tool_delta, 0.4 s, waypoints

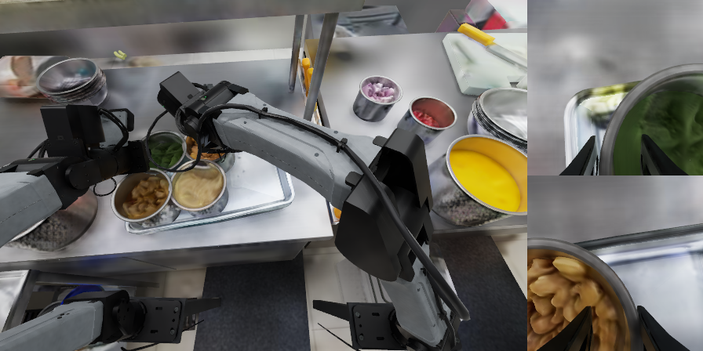R -94 439 335, -2 84 54, 100 0 4, 32. L -305 442 299, -6 74 67, 99 -1 10, 32. Camera 551, -1 88 47, 100 1 0

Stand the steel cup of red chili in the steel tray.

R524548422497506502499 L542498401502503498501
